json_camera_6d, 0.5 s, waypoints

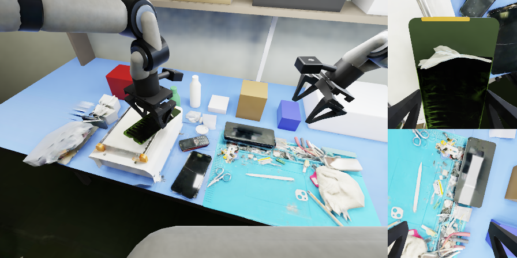R 287 -55 503, -45 63 63, 1 -70 71, 89. L -108 -27 510, -1 70 71, 81 42 -41, 69. Base. Camera 511, 0 -70 -71
{"right": {"position": [0.287, -0.055, 0.503], "rotation": [-0.892, -0.325, -0.314, 0.006, -0.703, 0.711], "gripper": 0.089}, "left": {"position": [-0.108, -0.027, 0.510], "rotation": [0.589, -0.572, 0.570, 0.808, 0.423, -0.411], "gripper": 0.069}, "base": [0.000, 0.000, 0.000]}

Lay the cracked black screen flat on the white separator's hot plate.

{"right": {"position": [0.287, -0.055, 0.503], "rotation": [-0.892, -0.325, -0.314, 0.005, -0.702, 0.712], "gripper": 0.089}, "left": {"position": [-0.166, -0.042, 0.555], "rotation": [0.324, -0.674, 0.663, 0.946, 0.239, -0.220], "gripper": 0.064}, "base": [0.000, 0.000, -0.001]}
